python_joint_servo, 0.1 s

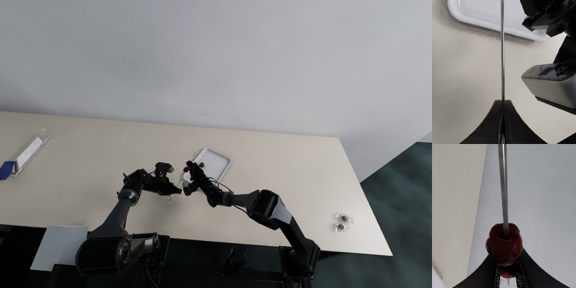R joints 61 132 -77 28 -48 -111, 354 192 142, 75 66 -6, 4 6 100, 12. L joints 8 68 -36 -31 57 37, 216 237 141, 25 -39 -89, -28 -91 32, 1. Camera -116 30 919, 62 4 -79, 7 -100 1
right.servo_j([1.057, 2.304, -1.349, 0.491, -0.832, -1.932])
right.gripper.move(0.012)
left.servo_j([0.131, 1.190, -0.636, -0.545, 0.986, 0.654])
left.gripper.move(0.001)

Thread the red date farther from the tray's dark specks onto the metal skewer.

right.servo_j([1.072, 2.301, -1.342, 0.504, -0.836, -1.934])
right.gripper.move(0.007)
left.gripper.move(0.000)
